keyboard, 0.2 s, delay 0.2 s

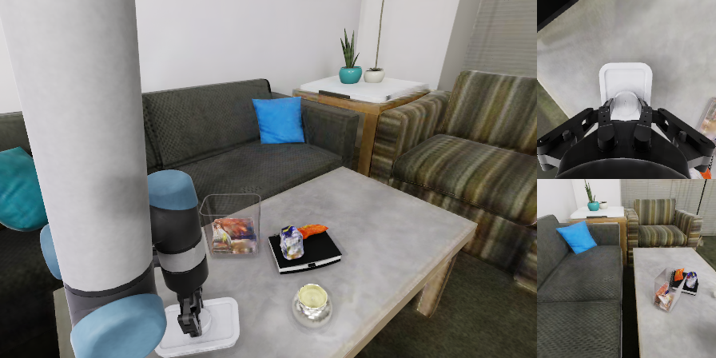R -152 489 352, 0 100 0, -15 0 99, 46. Camera 569, -1 47 88, 100 2 0

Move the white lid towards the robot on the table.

> f5 x11
